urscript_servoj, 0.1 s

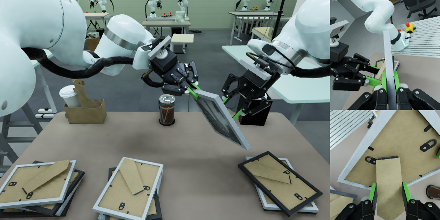R joints 68 -28 -46 -132 19 118 -117, 405 -143 253, -14 59 -80, 71 62 34, 48. L joints -33 20 11 -88 -65 74 151, 411 -46 311, -67 -65 -36, -45 74 -50, 14. Camera -68 47 565, 84 0 -54, 0 -100 0
servoj([1.1896, -0.4857, -0.8007, -2.3065, 0.3278, 2.0671, -2.0504]) # right
rq_move(118) # right
servoj([-0.5806, 0.3514, 0.1860, -1.5295, -1.1428, 1.2942, 2.6319]) # left
rq_move(214) # left

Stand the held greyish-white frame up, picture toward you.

servoj([1.1102, -0.5269, -0.6722, -2.3420, 0.2011, 2.1237, -1.9236]) # right
rq_move(230) # right
rq_move(255) # left
